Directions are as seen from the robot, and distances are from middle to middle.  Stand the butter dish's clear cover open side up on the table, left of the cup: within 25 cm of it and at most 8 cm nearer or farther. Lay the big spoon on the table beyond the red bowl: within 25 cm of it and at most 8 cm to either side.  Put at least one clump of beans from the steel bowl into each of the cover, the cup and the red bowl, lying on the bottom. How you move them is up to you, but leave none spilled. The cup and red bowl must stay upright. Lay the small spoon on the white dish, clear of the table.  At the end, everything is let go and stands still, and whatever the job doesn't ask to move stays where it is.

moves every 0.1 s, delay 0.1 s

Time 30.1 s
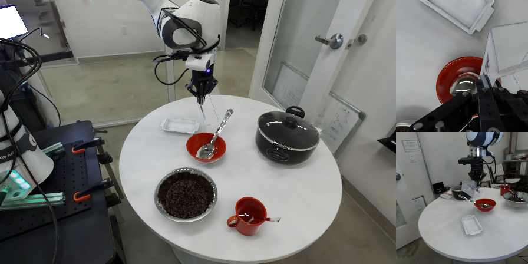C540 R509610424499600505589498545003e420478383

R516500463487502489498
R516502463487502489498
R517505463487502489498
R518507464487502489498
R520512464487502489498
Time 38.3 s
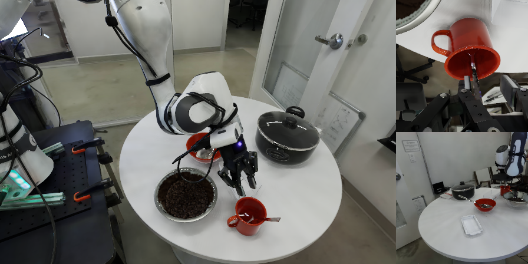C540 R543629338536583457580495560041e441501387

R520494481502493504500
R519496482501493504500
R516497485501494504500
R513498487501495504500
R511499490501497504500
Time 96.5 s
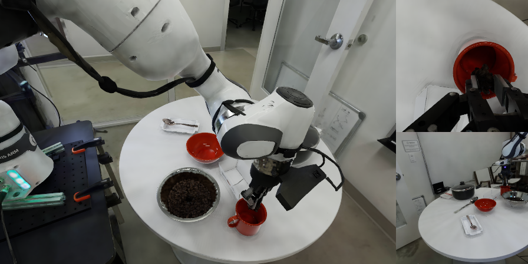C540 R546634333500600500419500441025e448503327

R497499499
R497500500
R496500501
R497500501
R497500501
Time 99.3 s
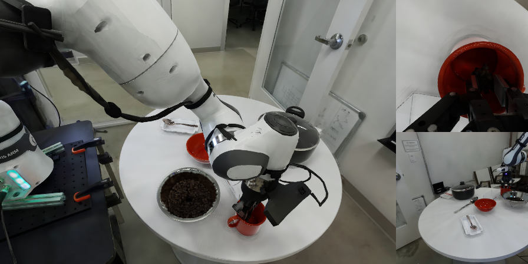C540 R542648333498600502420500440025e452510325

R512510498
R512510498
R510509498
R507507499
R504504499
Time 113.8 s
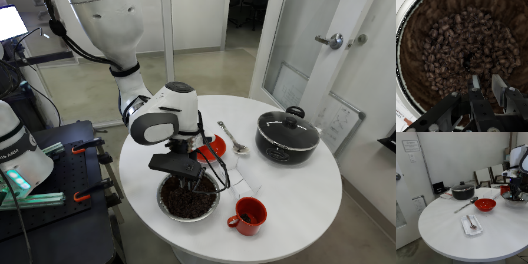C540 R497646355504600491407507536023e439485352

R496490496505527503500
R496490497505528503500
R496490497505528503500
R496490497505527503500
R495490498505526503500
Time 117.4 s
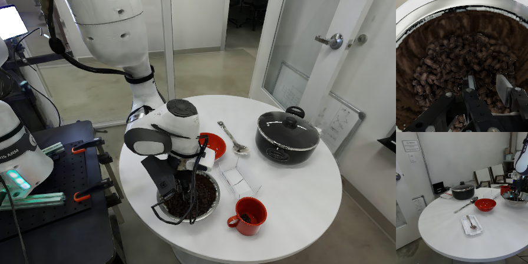C540 R495653352499600501445498584032e443489347

R509516499499503499500
R508514499499503498500
R508512498499503498500
R508511498499503498500
R507510498499503498500
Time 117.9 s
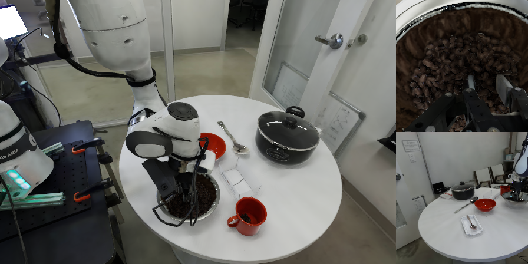C540 R495655352499600501445498584032e445491347

R507510499499502499500
R506510499
R505509499
R503508500
R500504502
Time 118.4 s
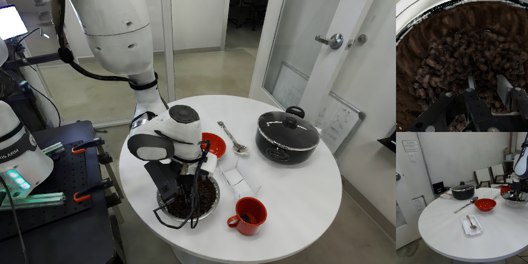C540 R497657351500600501447499585032e446493347

R498501502
R497500501
R497499501
R497499501
R497498500
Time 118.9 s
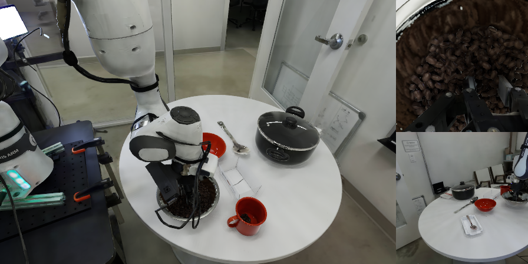C540 R497658352500600500447500585032e447494348

R497498500
R497498500
R497498500
R497498500
R497498500
R497498500500501500468
R497498500500501500468
R498498500500500500473
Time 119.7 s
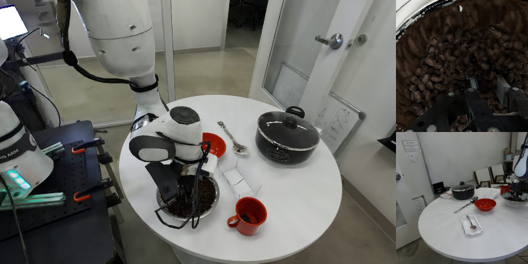C540 R497658352500600500447500585026e447494348

R500498500500500500477
R500498500500500500477
R500498500500500500477
R500498500
R500498500
R500498500
R501498500
R501498500
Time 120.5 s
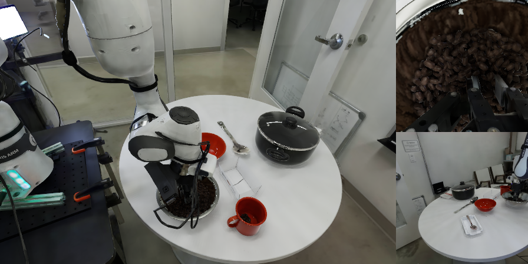C540 R496658352499600500447500585024e447494348

R502498500
R502498500
R501498500
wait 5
R500490500
R500480500
R500461500
R500445500
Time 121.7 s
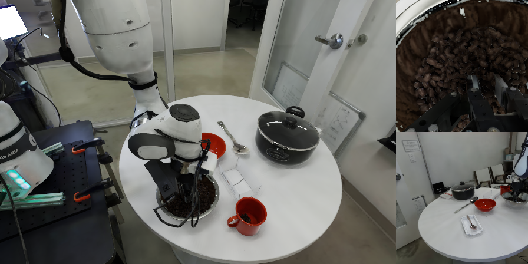C540 R497655351500600500447500585024e445491348

R505434504
R511428507500502500490
R522444512501503499490
R531462516501505499490
R536480518501505500490
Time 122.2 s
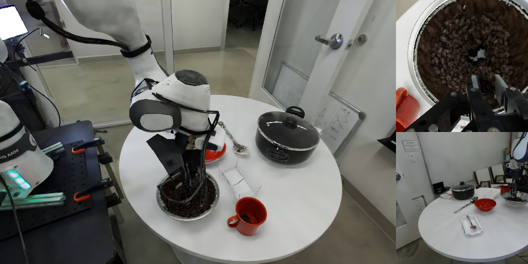C540 R501633353500600499448501585024e433479349

R544495521501506500490
R550503522501506500490
R553508523502506500490
R556512522502506501490
R557514522502506501490
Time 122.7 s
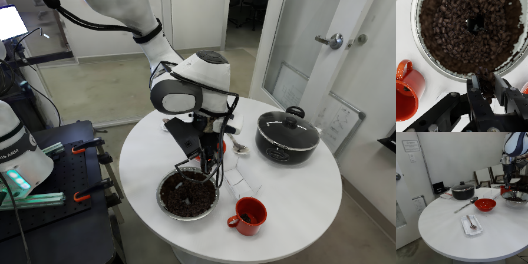C540 R514627360500600499453501588024e433479351

R558515522501506500490
R555516521501505500490
R550517519501505500490
R544517516501504501490
R539517512501504501490
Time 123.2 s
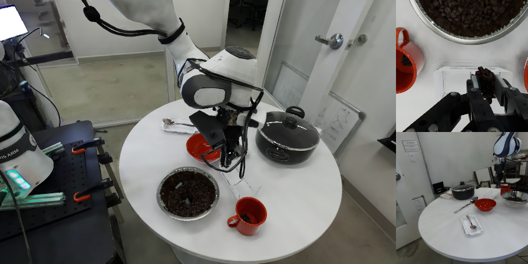C540 R529627367500600499457501590024e440486354

R533516509501503500490
R529517508
R524518506
R521518506
R519518505
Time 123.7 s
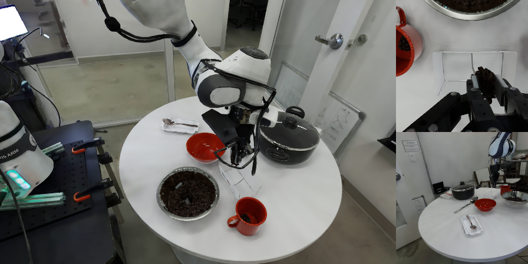C540 R537628370500600499459501591024e444491355

R518518505
R518518505
R516517504
R514516503
R511515502
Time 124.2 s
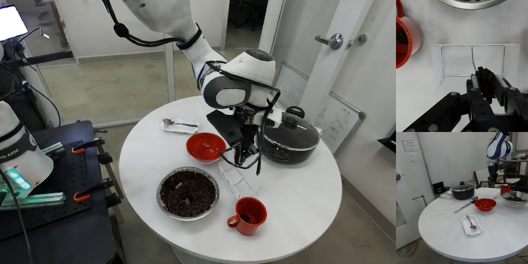C540 R540629371500600499459501591024e446494356

R509514501
R508513501
R508513501
R507512501
R506510501
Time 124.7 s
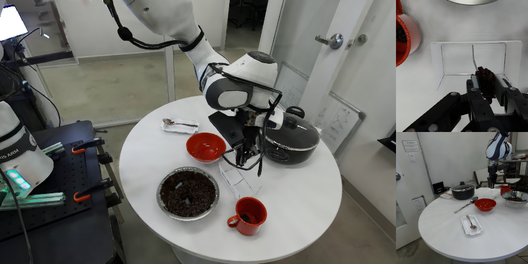C540 R542631371500600500460501592024e448496356

R504505501
R502501500
R500498500
R499497499
R498497499
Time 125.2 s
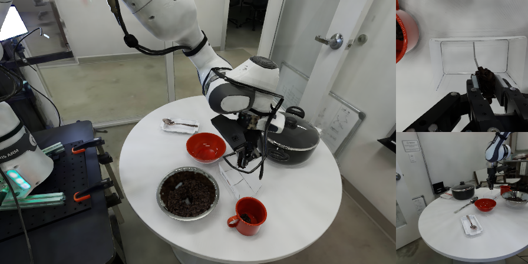C540 R544634372500600500460500592024e449498357

R497498499
R497498499
R497498500
R497498500
R497498500
R497498500
R497506499
R497514499
R497528499
R499540499
R502540499
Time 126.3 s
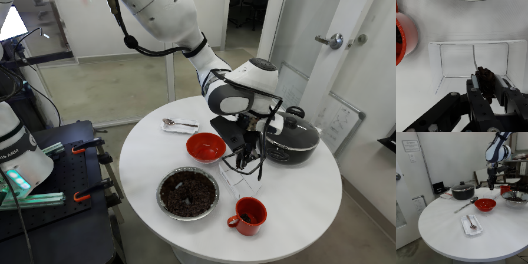C540 R542636371499600500460500592024e450499357

R506541500
R510537500
R512532501
R513529501501501497490
R513525501501501497490
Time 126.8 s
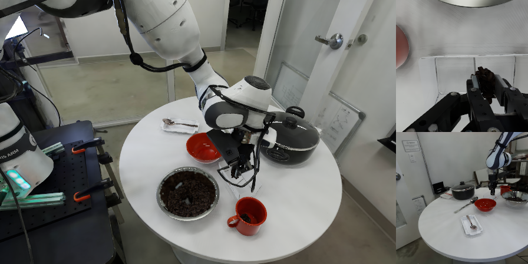C540 R540647371497600499460499592024e453505357

R513522501501500497490
R513521501500500497490
R512520501500500497490
R512520501500500497490
R512520501501500497490
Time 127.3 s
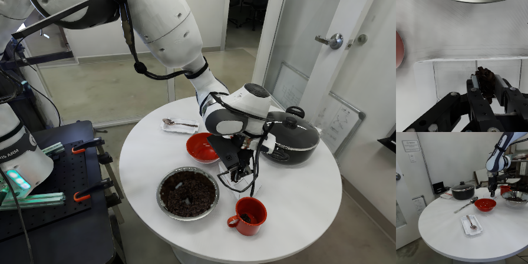C540 R540652371497600499460499592024e455509357

R512517502501500496490
R511514502501500496490
R511512501501500497490
R510510501500500497490
R510509501500500497490
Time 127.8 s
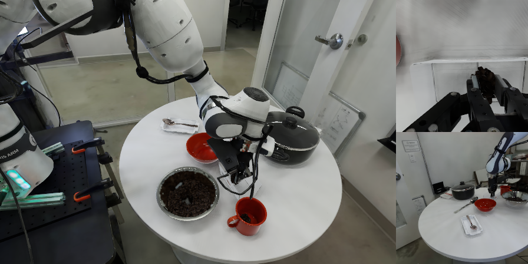C540 R540654371497600500460499592023e456511358

R510509501
R508509501
R506507501
R504504501
R502501500
